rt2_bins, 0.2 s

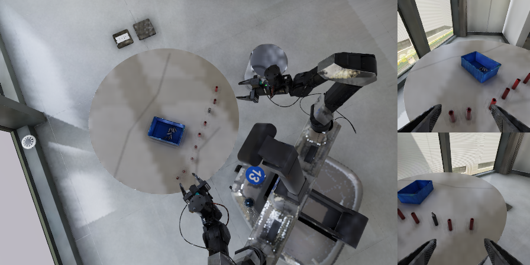R 343 -242 555, 76 28 -59, 35 -94 0, 59. L 341 196 564, 74 -29 -60, -36 -93 -1, 59. Camera 313 165 1508, 9 -16 -98, -86 -51 0

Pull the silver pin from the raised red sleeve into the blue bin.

0 125 129 131 128 128 128 93 125 130 128 127 127 130 93
